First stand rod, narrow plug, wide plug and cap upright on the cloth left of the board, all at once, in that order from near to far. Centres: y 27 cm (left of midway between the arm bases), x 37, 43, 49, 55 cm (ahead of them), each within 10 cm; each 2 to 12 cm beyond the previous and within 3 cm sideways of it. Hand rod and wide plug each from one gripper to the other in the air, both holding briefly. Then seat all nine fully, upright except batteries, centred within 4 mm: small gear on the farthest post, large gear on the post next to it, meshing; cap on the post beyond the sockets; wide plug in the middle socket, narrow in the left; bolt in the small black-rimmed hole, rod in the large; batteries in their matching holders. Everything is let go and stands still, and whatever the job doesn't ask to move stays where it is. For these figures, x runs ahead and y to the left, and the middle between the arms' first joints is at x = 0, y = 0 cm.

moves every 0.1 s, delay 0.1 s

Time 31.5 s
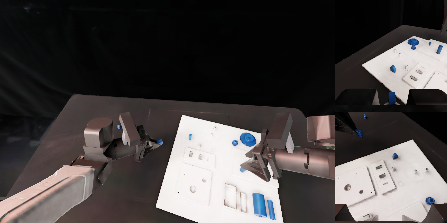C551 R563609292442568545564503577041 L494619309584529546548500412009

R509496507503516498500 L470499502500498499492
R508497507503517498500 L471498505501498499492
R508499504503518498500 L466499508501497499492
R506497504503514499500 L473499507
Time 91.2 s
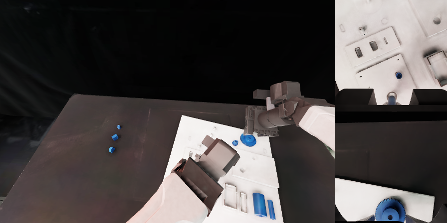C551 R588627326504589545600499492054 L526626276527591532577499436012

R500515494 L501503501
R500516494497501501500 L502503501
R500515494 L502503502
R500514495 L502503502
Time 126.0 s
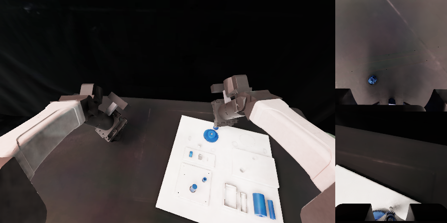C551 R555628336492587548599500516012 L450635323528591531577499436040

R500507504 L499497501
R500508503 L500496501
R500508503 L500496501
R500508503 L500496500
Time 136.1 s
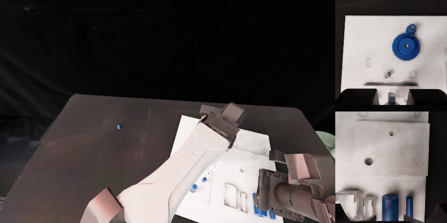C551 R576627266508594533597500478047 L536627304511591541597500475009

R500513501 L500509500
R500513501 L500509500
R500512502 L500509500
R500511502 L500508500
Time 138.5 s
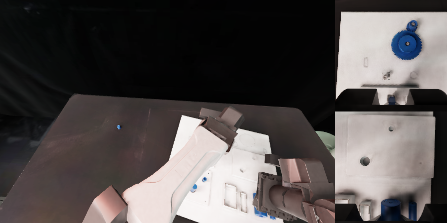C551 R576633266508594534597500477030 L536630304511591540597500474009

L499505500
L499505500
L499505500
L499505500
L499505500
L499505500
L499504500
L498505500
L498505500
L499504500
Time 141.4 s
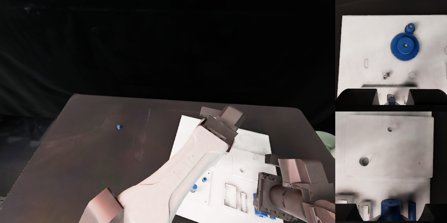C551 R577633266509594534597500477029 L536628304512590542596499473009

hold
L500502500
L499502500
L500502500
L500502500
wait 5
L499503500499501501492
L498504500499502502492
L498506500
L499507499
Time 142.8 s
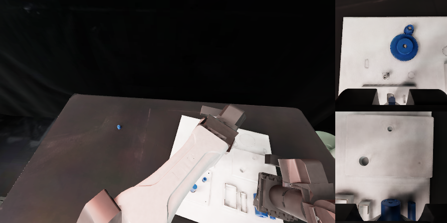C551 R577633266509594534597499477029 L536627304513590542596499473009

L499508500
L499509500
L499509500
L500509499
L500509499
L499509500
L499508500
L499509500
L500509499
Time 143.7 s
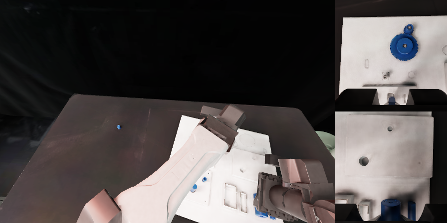C551 R577633266509594534597499477029 L536627304513590542596500472009

L499508500
L500507500
L500505500
L500504500
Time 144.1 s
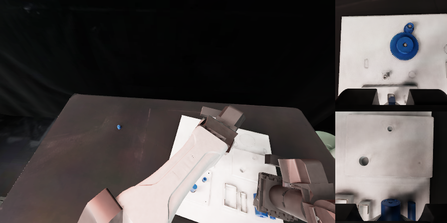C551 R577633266509594534597499477029 L536628304512590542596500471009

hold
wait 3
L500501500
L499502500500502501492
L499503500
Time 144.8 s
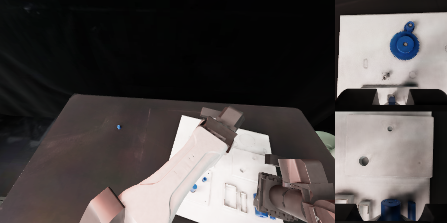C551 R577633266509594534597499477029 L536629304512590541596500471009

L499504499
L499505499
L499505499499500501492
L499504500
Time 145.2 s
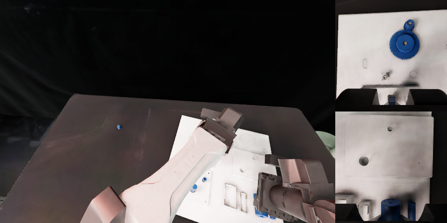C551 R577633266509594534597499477029 L536630304512590541595501470009

L500504500
L500502500
hold
hold
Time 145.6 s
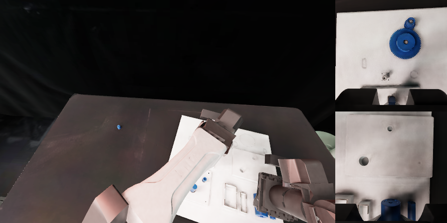C551 R577633266509594534597499477029 L536632304512591541595501470009

hold
L500501500
L500503500502500499492
L500504500
L500503500
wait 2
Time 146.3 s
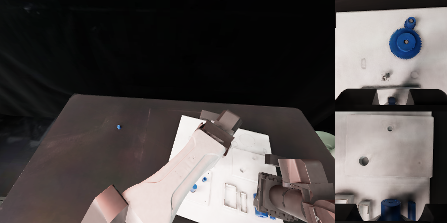C551 R577633266509594534597499477029 L536632304512590541595501470009

L499502500
hold
hold
L499501501
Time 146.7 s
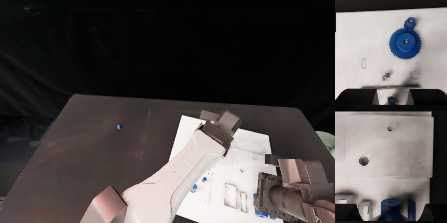C551 R577633266509594534597499477029 L536632304513590542595501470009

L499501501
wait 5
R498486501 L500497500501500499522
R495472502 L501492501501500499522
R481467508501501501490 L501482501503500497520
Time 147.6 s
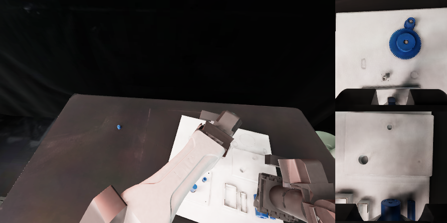C551 R577632265509594532597499477029 L536633304513590542595500470020

R468466517504501501490 L501471501504500496500
R461473518504502501490 L502461502506500495500
R460483517502504500490 L493452504505501495500
R461490517501506499490 L485442508505501496500
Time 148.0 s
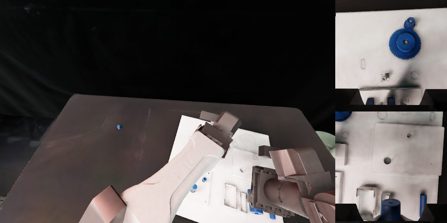C551 R566622267506594534598501480029 L536632304514589543595500470030

R467494517501507499490 L481441508505502496500
R478501514503507499490 L471448512504502497508
R490508513504506499490 L464456514503503497508
R495514512504505499490 L459464513502503497505
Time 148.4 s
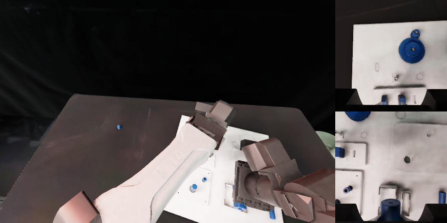C551 R556621269507595531598500478029 L530624308515588546595500470035

R497513512504504499490 L469471507502503498500
R497510512504502499490 L471475507502504498500
R497505513505502500490 L472476509503505497500
R496503514505501500490 L467475511503506497500
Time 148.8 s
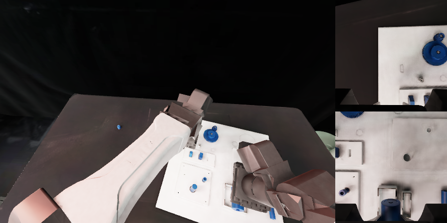C551 R556624269508595530597499476029 L516622312513588545595501470038

R497503513505501500490 L476472510504505496500
R497503512504501499490 L473471515505504496500
R497502510504501500490 L472472515505504496500
R498502507 L467474515504505496500
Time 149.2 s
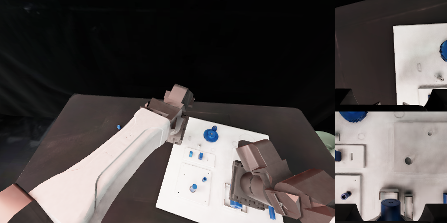C551 R555625271509594532597500475029 L506622315513589544595501469038

R499500504 L477475510504505496500
L473475511505504497500
L472475512505505497500
L467475514505505497500
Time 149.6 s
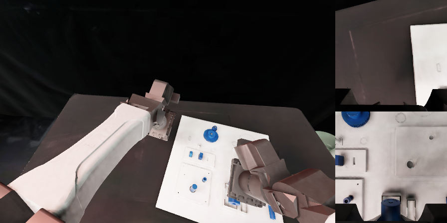C551 R555625272509593535597501474029 L495623319514589543595501468038

L477474511505505497500
L473475513505504497500
L472477514506505497500
L468478517506505496500
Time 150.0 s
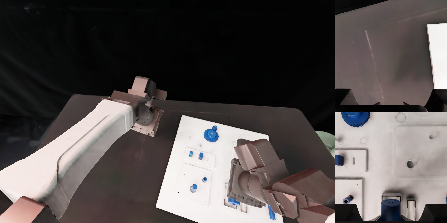C551 R555625272509593535597501474029 L484623322514589543594501467038

L478478514506504497500
L474480515505504497500
L473482517505505497500
L469484520505505497500
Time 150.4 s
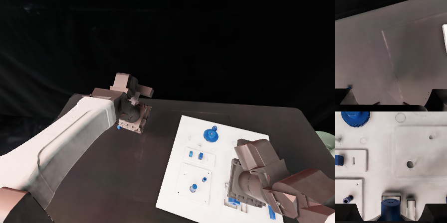C551 R555625272509593535597501474029 L473623326515588544594501466038

L478486516505505497500
L474491516503504498500
L473493516503505498500
L470493518503506498500
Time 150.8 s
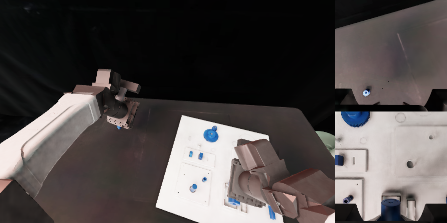C551 R555625272509593535597501474029 L463622330517587547594501465038

L478492513503505498500
L479494511502504498500
L485496509502504498500
L487498510502504498500
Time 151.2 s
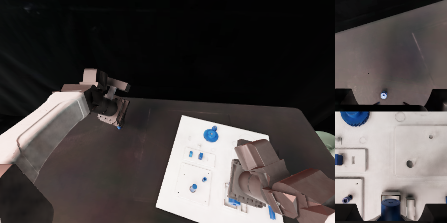C551 R555625272509594534597500474029 L453625334518586548593501464038

L491498508502504498500
L496498508503504498500
L498496508503503498500
L500495508504502498500
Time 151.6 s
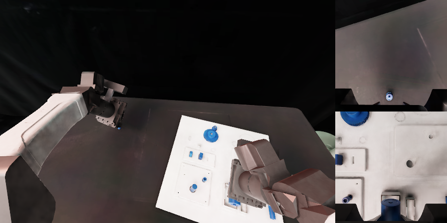C551 R555625272509594534597500474029 L451628335519587546592500461038

L502498506503502498500
L502501504502502498500
L502503502
L502503502
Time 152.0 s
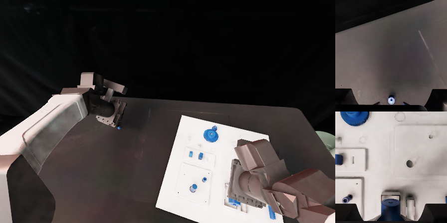C551 R555625272509594534597500474029 L450629336520586548592501461038

L502500502
L502497502
L502495501
L502495501
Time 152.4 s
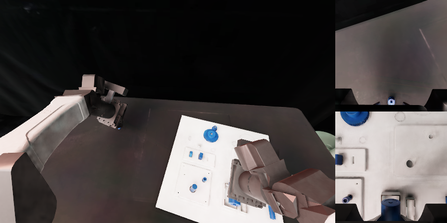C551 R555625272509594534597500474029 L450631336520586548592501460038

L501495501
L500495501
L500495501
L500495501
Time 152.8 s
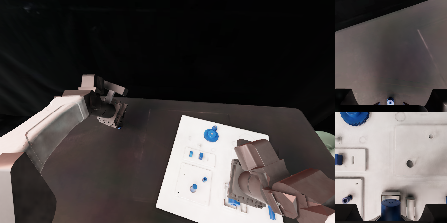C551 R555625272509594534597500474029 L451631336522585548591499459038

L500496501
L500496501
L500496500
L500497500
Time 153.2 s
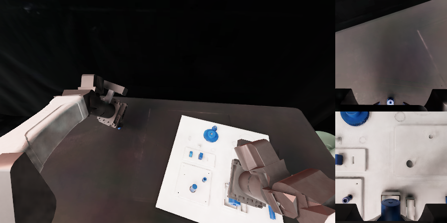C551 R555625272509594534597500474029 L451630337522585548591499459038

L500498499
L500497500
L500498500
L500498500
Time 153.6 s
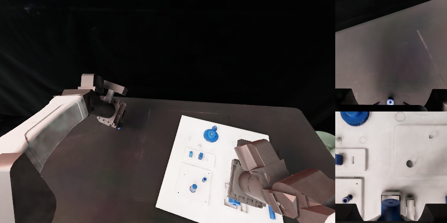C551 R555625272509594534597500474029 L451630336522585548591499459038

L500499500
hold
R500501500 L499504500
R500503500 L498510501
R500503500 L498510501
R499503501 L499513501
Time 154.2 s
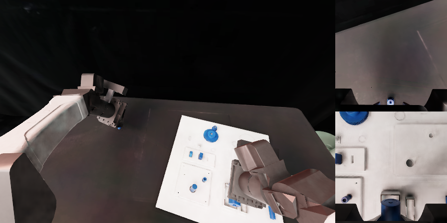C551 R555625271509594533597500474029 L451630337522585548591499459038

R499502503 L499517500
R499502504 L499517499
R498502504 L499517499
R498503505 L499518499
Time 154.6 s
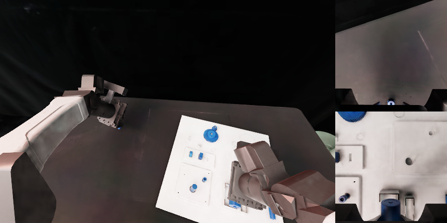C551 R556626271509594533597499474029 L451631337522585549591500459038

R498503505 L499518499
R498503505 L499518498
R498503505 L499516499
R498504505 L499515499
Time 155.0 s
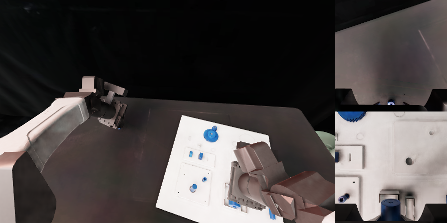C551 R556627271509594533597500474029 L451632337522584549591500459038

R498504504 L499515498
R499505504 L499515498
R498505504 L499515498
R498504505 L499514498
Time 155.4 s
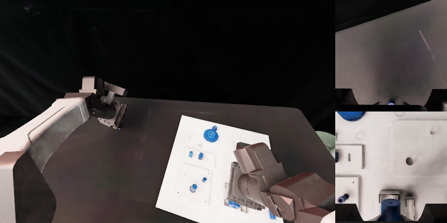C551 R556627271509594533597500474029 L451633337522584549591500459038

R498504505 L499510498
R498505505 L499505499
R498505505
R499504504 L500498502
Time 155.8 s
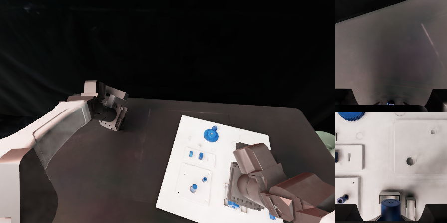C551 R555628271509594534597500474029 L451636336522585547591499459038

R499503504 L500498501
R499503504 L500498501
R499503504
R499503503
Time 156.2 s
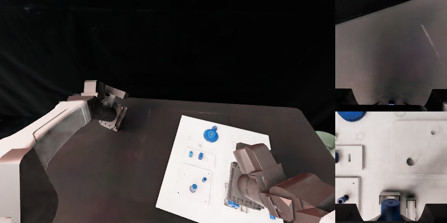C551 R555628271509594534597500474029 L450636337522585548591499459038

R499503502
R500502501
hold
hold
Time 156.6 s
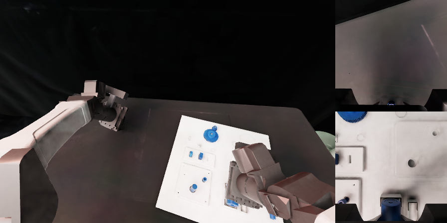C551 R555629272509593534597501474029 L450636337522585548591499459038

hold
hold
R500503500501500499490 L500499500501500500462
R500505501 L500499500501500500462
R500507501 L500499500500500500476
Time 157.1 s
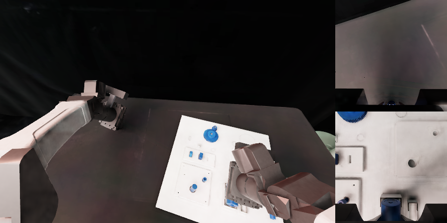C551 R555629272509593534597501475029 L450636337522585548591499459017

R500507502 L500499500500500500491
R501506503 L500499500500500500491
R500505503 L500499500500500500491
R501505503
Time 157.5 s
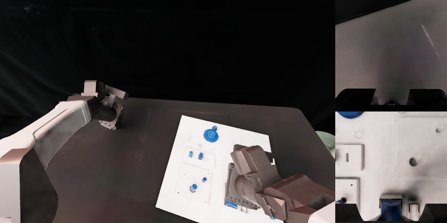C551 R555631272508594534597501475029 L450636337522585548591499459010

R501504502
R501502502
R501502502
R501502502
R501502502
R501502502
R501502502
R501502502
R501502502
R501502502
R501502502
R501502502
R501502502
R501502502
R500497502502500500514 L500485500
R500492502503500501513 L500472499
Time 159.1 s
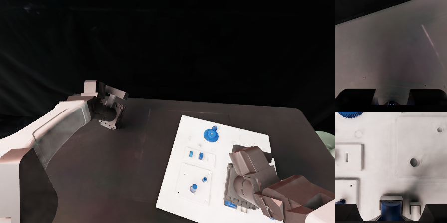C551 R555632272509593535597500475029 L450636337522585548591499459010

R499476505509500503513 L513463496501502500491
R499461506514500505500 L526460491501503500491
R513461501512500504500 L538467485500504500491
R526467496507500502500 L548471484500504500491
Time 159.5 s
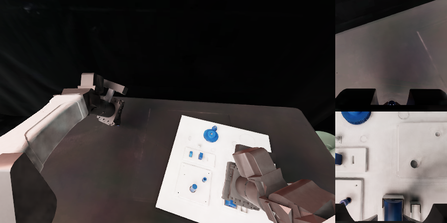C551 R554628273506591541597505475043 L452629336522585548591499458010

R537481489499499499500 L551476485501504500491
R537494483494498498492 L548482485
R531499480493496498492 L543486483500500500491
R525499479494495499500 L541490482499499500491
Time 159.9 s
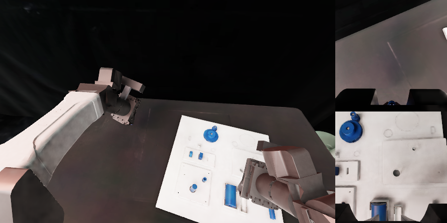C551 R564622273507589545596506473034 L469623334526584547587500451010

R524498481495495499500 L541492482499499500491
R524497483496496499500 L543492483500499500491
R524497484496496499500 L543491483500499500491
R528499482495496499500 L543490484500499500491
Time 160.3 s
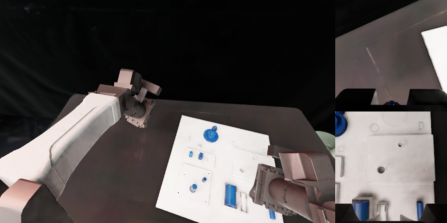C551 R572624270508591542597504474034 L483622330528585545586499449010

R532501480495496499500 L543490484
R535503479495496499500 L542489485501499500491
R525507482495496499500 L543488487
R515509486495495500500 L543487488502499500491
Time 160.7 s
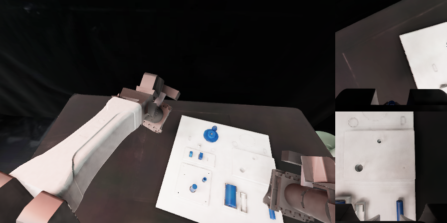C551 R583626266510592537596501473034 L497621325529586543584499446010

R507510490496495500500 L543487489
R503506495498496500500 L543492488501499500491
R503502498 L543499487
R502498500 L542506486498499501491
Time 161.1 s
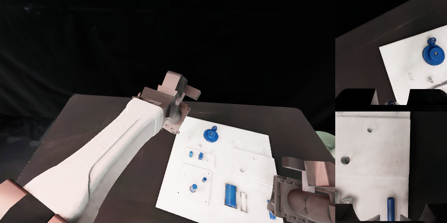C551 R585630263509594534597499477034 L512615322532583545582500443010

R502497501 L542512486497500502491
R502497500 L541514484496500502491
R501497499 L538513485496500502491
R501497498 L527511488497499502491
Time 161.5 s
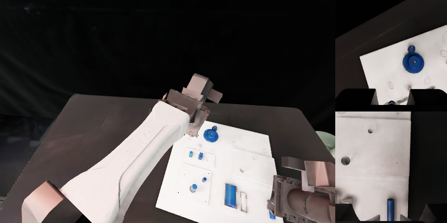C551 R586630263509593534597499477034 L526615319534583544580499440010

R500497499 L520515491497498502491
R500497499 L515520493497498502491
R499497499 L514523494497498502491
R500497499 L513523494498498502491
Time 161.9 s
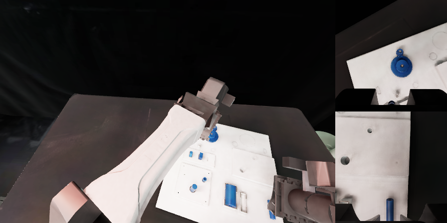C551 R586630263509594534597499478034 L533616317534584543579499439010

R500497500 L511521496
R500497501 L508518498
R500497502 L505520500
R500497503 L503523500
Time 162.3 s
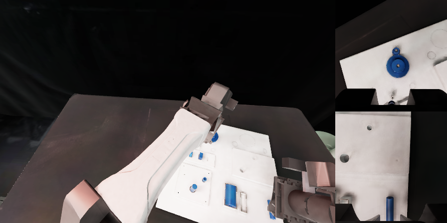C551 R586630262508594533597499478034 L536619316534584542579499439010

R500497503 L502523499
R500497502 L503522499
L503520500
L503517499
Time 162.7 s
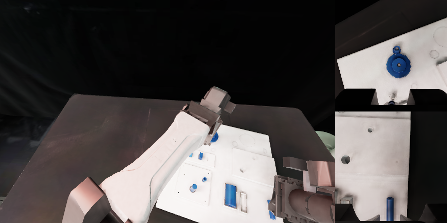C551 R586629263509594534597499478034 L536622316533584542579499439010

L503513500
L503513499
L502513498
L502513498
